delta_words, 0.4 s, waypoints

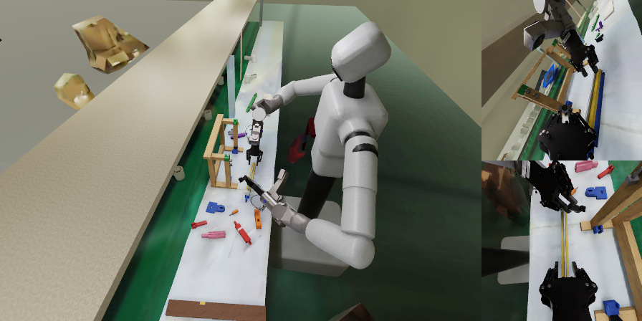R 70 841 816, -9 86 -50, -98 2 21, 34. L 30 805 679, -56 10 82, 55 79 28, 13. Camera 906, 0 71 70, 100 0 0

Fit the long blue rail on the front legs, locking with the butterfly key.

R left 1 down 6 near 8 tipaway 1 ccw 1 tipleft 1 open 1 L left 2 up 1 tipaway 0 close 13
